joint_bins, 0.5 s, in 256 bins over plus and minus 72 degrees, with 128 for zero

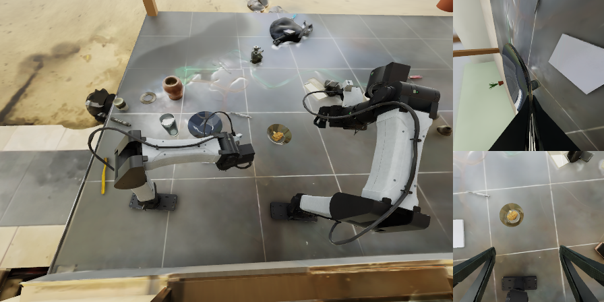R joints -13 78 98 -84 -6 -12, 274 -357 304, 46 0 -89, 2 -100 0, 98. L joints -69 103 82 -78 -58 -9, 242 76 188, 77 37 -52, -47 -22 -86, 4. Camera -95 1 750, 45 1 -89, 7 -100 3

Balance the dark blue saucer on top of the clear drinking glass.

128 128 128 128 128 128 255 155 125 125 128 129 127 0
